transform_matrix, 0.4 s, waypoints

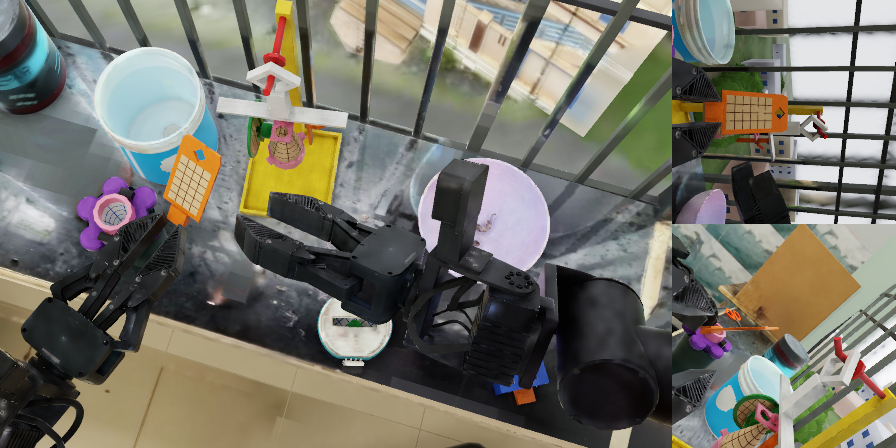R 399 59 202, 63 75 -22, 48 -60 -64, 51. L 414 155 173, 67 -74 -4, -74 -67 1, 19. Camera 174 34 891, 28 -6 -96, -21 -98 0
right matrix: 0.612 0.482 0.627 0.399 -0.293 -0.598 0.746 0.059 0.735 -0.640 -0.224 0.202; gripper: 0.051
left matrix: 0.034 -0.741 0.671 0.414 -0.017 -0.671 -0.741 0.155 0.999 0.014 -0.035 0.173; gripper: 0.019

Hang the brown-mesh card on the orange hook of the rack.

right matrix: 0.612 0.482 0.627 0.399 -0.293 -0.598 0.746 0.060 0.735 -0.640 -0.225 0.202
left matrix: 0.026 -0.760 0.650 0.417 0.005 -0.650 -0.760 0.144 1.000 0.023 -0.013 0.168; gripper: 0.000
